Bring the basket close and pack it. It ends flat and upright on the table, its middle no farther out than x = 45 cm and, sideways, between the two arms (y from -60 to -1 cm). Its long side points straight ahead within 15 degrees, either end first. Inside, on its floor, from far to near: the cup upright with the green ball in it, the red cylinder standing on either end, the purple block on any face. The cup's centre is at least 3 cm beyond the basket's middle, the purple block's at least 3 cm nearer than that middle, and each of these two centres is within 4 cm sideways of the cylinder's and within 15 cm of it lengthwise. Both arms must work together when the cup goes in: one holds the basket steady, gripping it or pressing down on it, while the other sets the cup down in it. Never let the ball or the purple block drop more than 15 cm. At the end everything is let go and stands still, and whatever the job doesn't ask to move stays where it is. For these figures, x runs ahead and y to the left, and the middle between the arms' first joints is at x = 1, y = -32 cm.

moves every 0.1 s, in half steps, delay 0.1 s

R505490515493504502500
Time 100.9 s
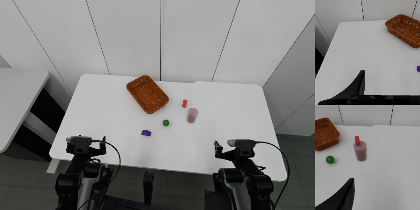C556 R572685323493552585600507504100 L426679328503547588600504494100

R508480531486508503500
R514470554478512507495
R518464573476516508495
R518466577476516506500
R512476583477512504500
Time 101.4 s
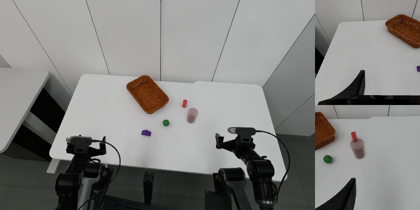C556 R574682331495564577599510497096 L426679328503547588600504494100

R506486588480510503500
R502492592480508503500
R502494571486508503500
R490502567487502501494
R481508570487500501494
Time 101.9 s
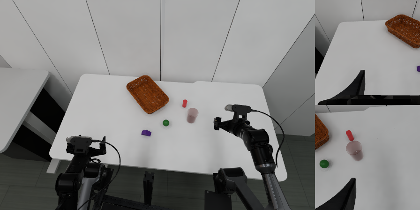C556 R574681347497576565599512491095 L426679328503547588600504494100

R472514581485496501500
R480508565489498500500
R472514560490496498500
R461520558490494498500
R451524565490490498500
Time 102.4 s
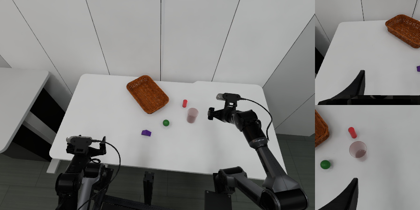C556 R569684359495583556599511493091 L426679328503547588600504494100

R462518550492494499500
R456524545492492499495
R448524543492490497495
R438532547492488497500
R454524538494492498500
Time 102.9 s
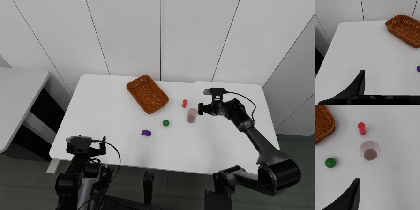C556 R558691369492588547600509500086 L426679328503547588600504494100

R451526535494492498500
R445530533494490498500
R434538535492488497500
R449530528496492499500
R449532524497492497500
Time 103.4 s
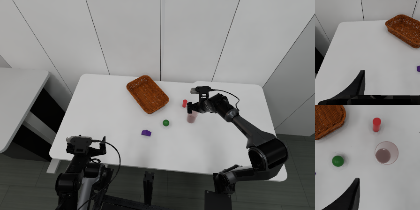C556 R547699374490591540599507507086 L426679328503547588600504494100

R443536522495490496500
R432542524493488495500
R448532519497492497500
R448536515497492497495
R442540513497492497495
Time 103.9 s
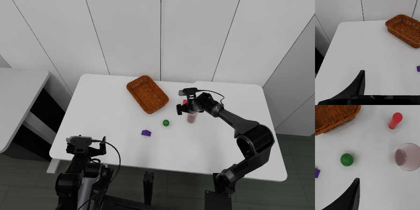C556 R536707377490593535599505514085 L426679328503547588600504494100

R432548511495490496500
R447536510497492497500
R449538507497492497500
R445542503497492497500
R442546500497490497500
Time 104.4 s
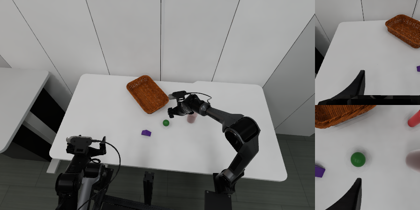C556 R524716378491595530598503521082 L426679328503547588600504494100

R451540501497492497500
R460532500499494497500
R468526501499496497500
R472522500
R476518502501496498500
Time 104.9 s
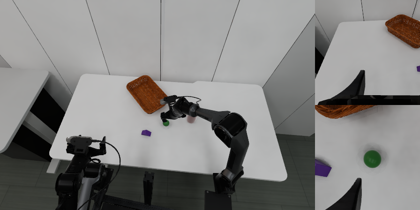C556 R516725376492596526597501526082 L426679328503547588600504494100

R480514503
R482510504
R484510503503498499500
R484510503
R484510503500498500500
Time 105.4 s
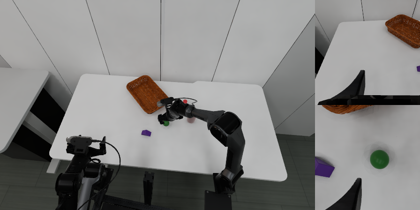C556 R512728375493597525596500528082 L426679328503547588600504494100

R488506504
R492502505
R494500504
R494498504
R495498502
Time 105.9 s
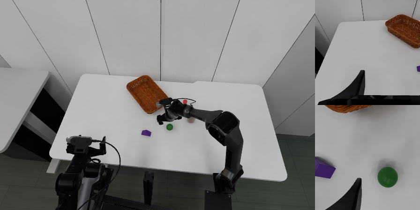C556 R511729375493597524596500529082 L426679328503547588600504494100

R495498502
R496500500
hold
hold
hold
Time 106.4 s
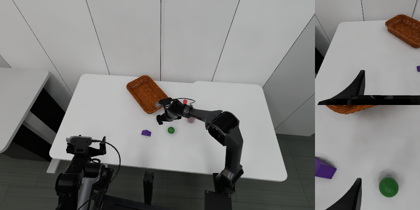C556 R511729376493597525596500529082 L426679328503547588600504494100

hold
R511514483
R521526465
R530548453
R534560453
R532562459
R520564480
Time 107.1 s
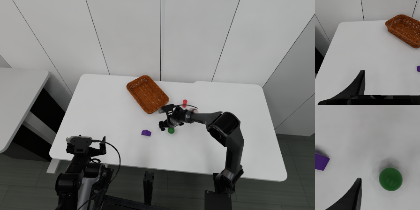C556 R515737369492597524596500529082 L426679328503547588600504494100

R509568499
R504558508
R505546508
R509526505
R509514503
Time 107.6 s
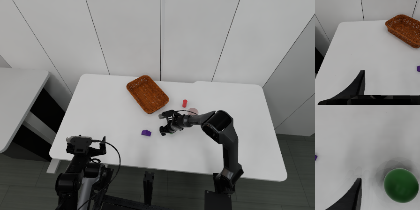C556 R514748368491596525595501530082 L426679328503547588600504494100

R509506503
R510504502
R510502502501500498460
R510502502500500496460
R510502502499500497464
